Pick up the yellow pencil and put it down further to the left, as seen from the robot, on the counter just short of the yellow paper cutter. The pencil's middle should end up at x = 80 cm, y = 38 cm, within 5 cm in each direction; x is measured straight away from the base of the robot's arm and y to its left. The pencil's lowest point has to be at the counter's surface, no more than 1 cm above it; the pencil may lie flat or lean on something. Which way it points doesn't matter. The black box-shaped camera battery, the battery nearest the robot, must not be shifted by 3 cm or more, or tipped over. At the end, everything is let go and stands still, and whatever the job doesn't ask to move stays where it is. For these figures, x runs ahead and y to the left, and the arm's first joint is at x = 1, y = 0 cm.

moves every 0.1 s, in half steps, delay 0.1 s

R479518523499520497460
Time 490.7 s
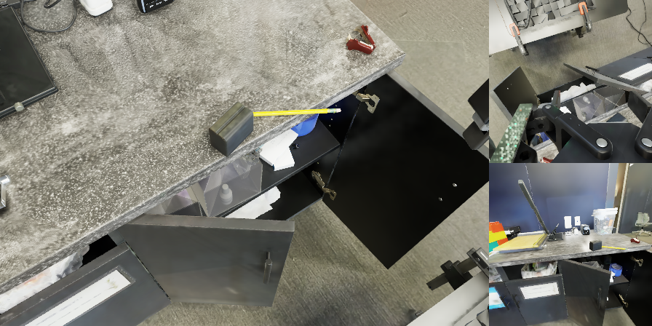C563 R566601307478596484406474477088e620510207

R458536546497540492460
R437556569497560489460
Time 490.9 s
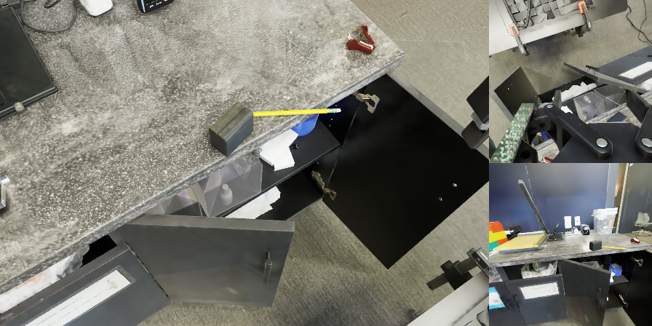C563 R564602308478596486405475483076e619510209

R423568584495570488466
R416572594493576487475
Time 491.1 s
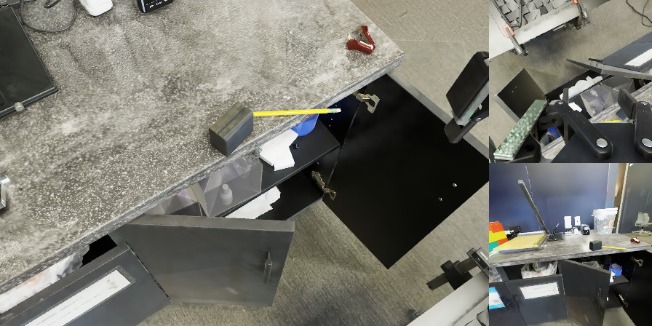C563 R560607313479597489402479499058e616510213

R413570599493578487485
R414570602493578487493
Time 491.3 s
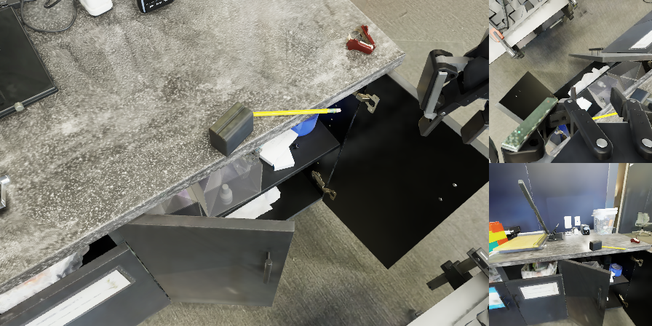C563 R554613319480598492403482518042e612511220

R415572603493578487500
R420574603494578486500
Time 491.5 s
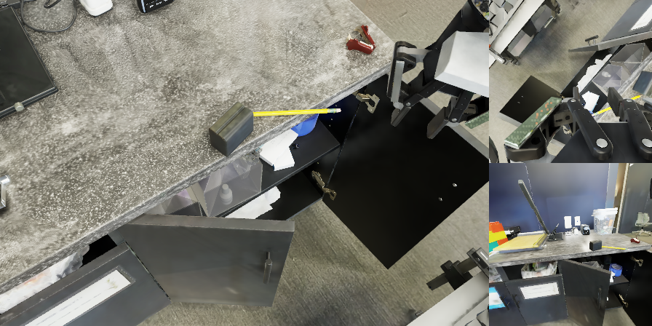C563 R548618325481598494408485537042e608512227

R423576602495578484500
R423578602495578484500
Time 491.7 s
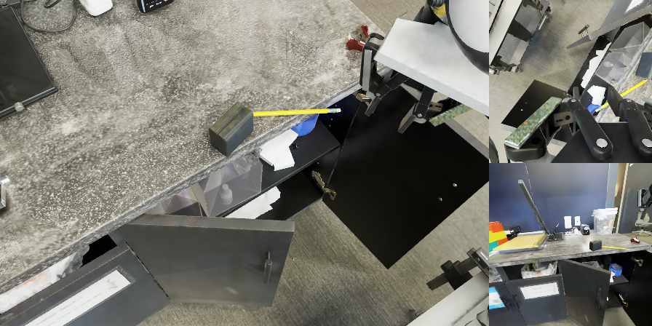C563 R543624331484599495417489555042e603515234

R421582601496578482500
R422586599496580482500
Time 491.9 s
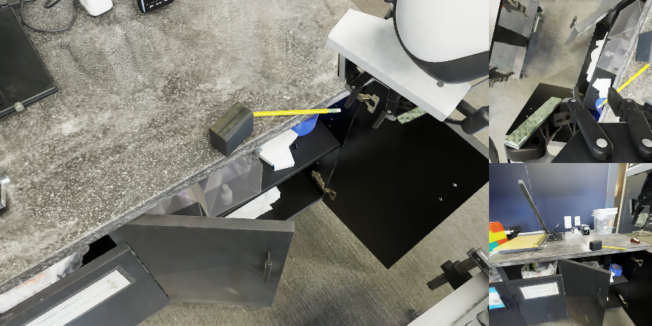C563 R536631338487599497433494574042e597520243

R423588600498580483500
R429592598498580483500
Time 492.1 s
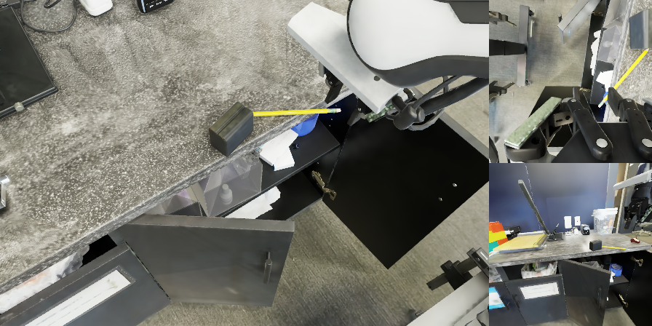C563 R532636342490599498444496583042e593524248

R432596597498578483500
R438600594498576483500
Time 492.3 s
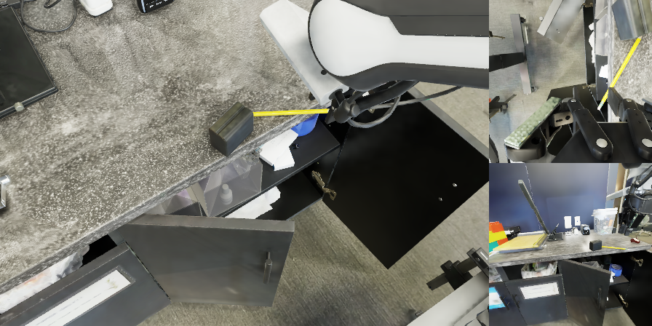C563 R527643347492600498462499592042e587530253

R441602589496574482500
R450594575497552485500
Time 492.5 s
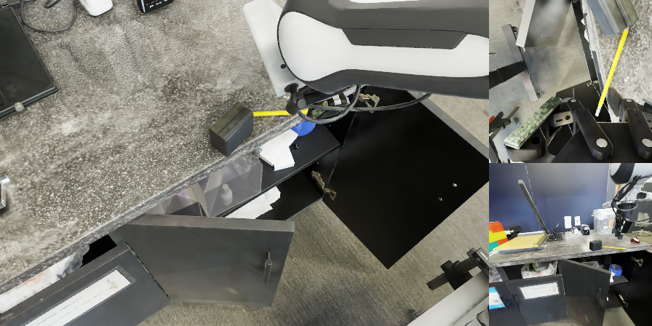C563 R522653354496600499483501599042e580539260

R455586565499532488500
R467566551499516493500
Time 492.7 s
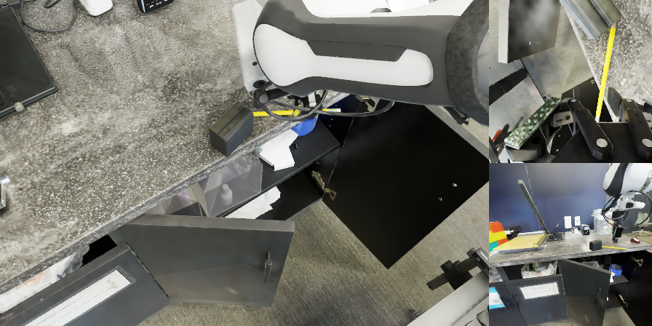C563 R520658357498600499490501599042e577545263

R476550537498508495500
R486524527497504496500
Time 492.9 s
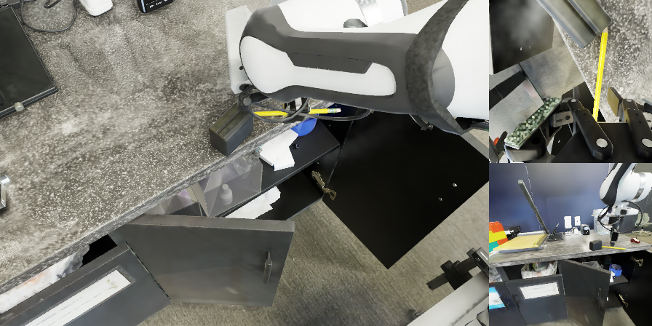C563 R518664359499600499492501600042e575550265

R491506518
R494496511
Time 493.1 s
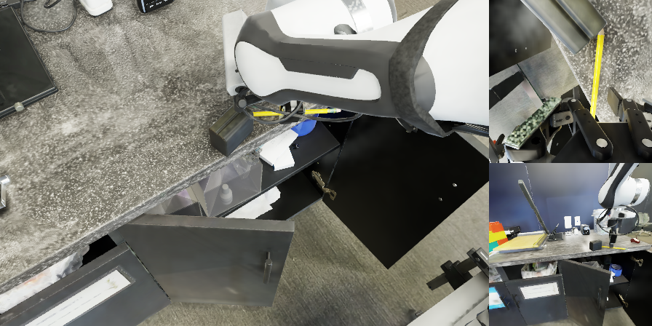C563 R517666361499600499492501600042e574553267

R496492507
R498494504
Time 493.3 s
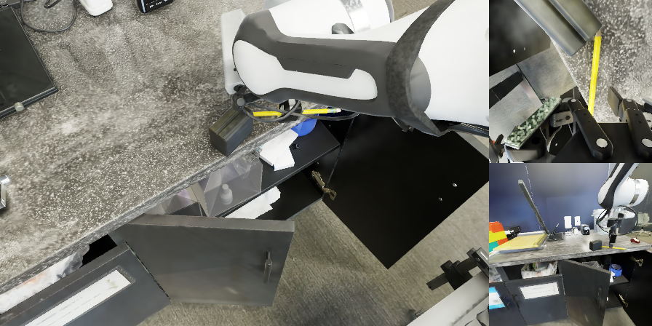C563 R517665361499600499492501600042e574553267

R498496504
hold
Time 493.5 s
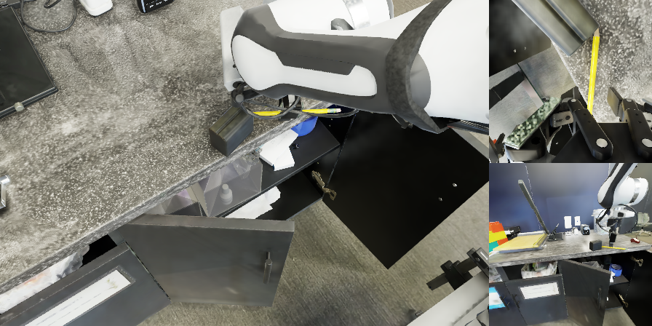C563 R517664362500600498493502600042e573554267

R497504501
R498504499
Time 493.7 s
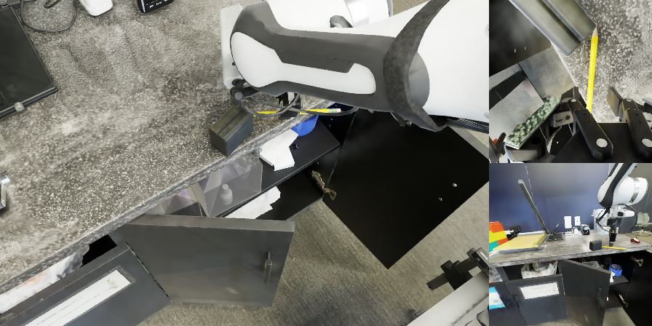C563 R517664362500600498493502600042e573554267

hold
hold
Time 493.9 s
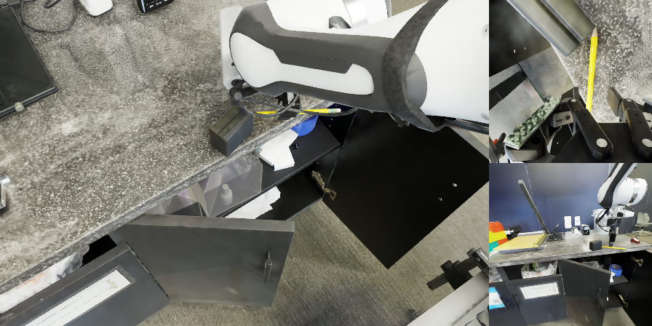C563 R517665362500600498493502600042e573554267

hold
hold
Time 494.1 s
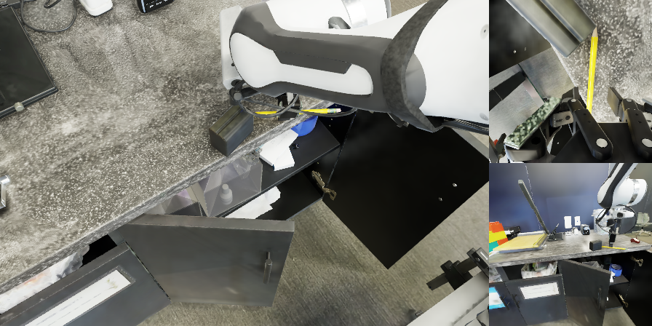C563 R517665362500600498493502600042e573555267

hold
R496500500502502501500
R491504500500506500500
R493510501
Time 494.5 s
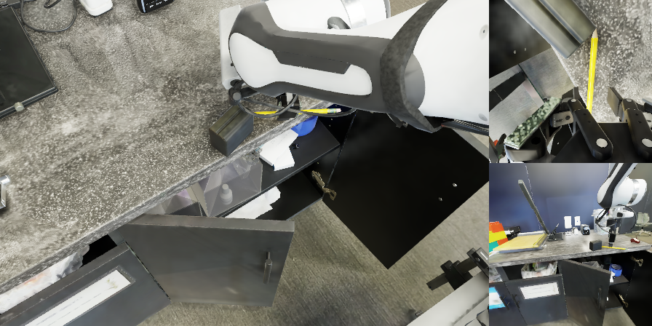C563 R516665362500600498494502600042e573555267

R495516502
R498516504
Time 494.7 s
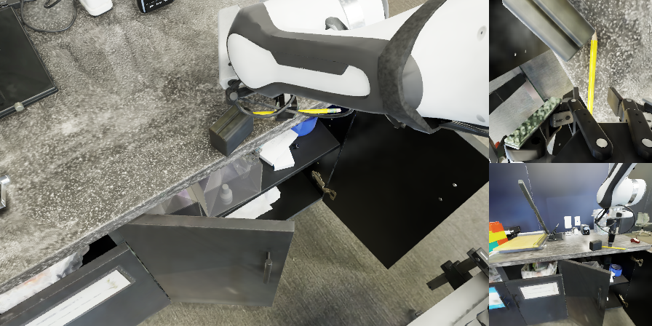C563 R516665361500600498495502600042e573555267

R500516504
R500516504
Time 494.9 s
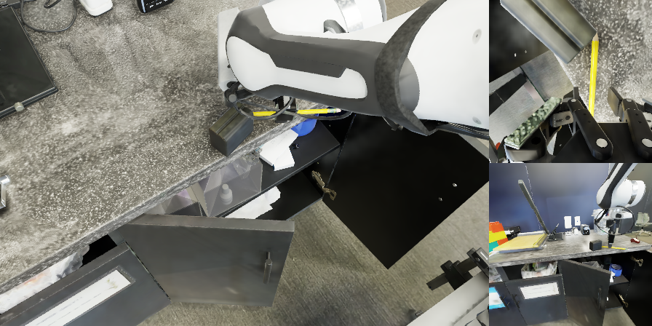C563 R516667361500600497496503600042e572556267

R498518504
R497520505
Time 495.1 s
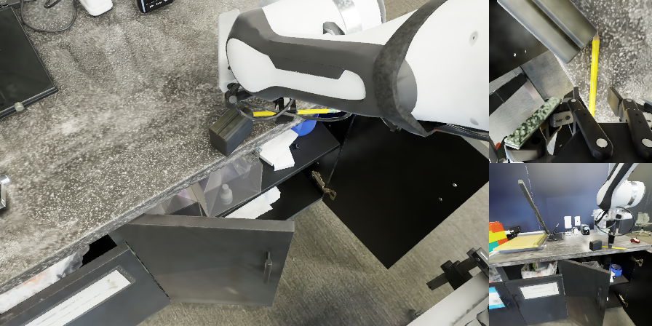C563 R516668361500600497496503600042e572556268

R497522505
R496522507
